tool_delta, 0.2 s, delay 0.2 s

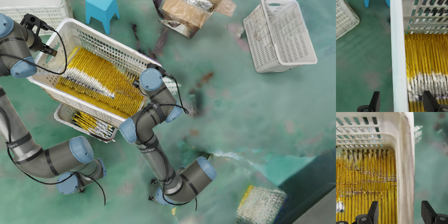R 109 928 335, 10 97 22, 92 0 -40, 60. L -346 929 498, 14 94 30, 92 -1 -40, 59. Camera 1503, 21 95 24, 98 -22 0

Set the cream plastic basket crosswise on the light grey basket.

R497499475499504500499 L501500476500503500499
